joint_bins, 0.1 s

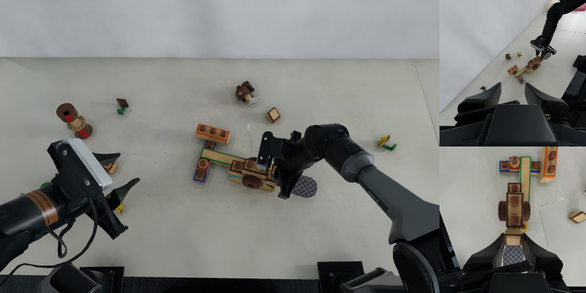R joints 22 92 -56 17 51 -63, 267 -136 119, 6 25 -97, 96 -27 -1, 31. L joints -34 44 -62 -4 62 25, 175 165 368, 62 -45 -64, -73 -62 -27, 45. Camera 2 2 849, 42 1 -91, 1 -100 0

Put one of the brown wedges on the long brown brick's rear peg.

128 128 128 128 127 128 0 128 128 128 128 128 128 117
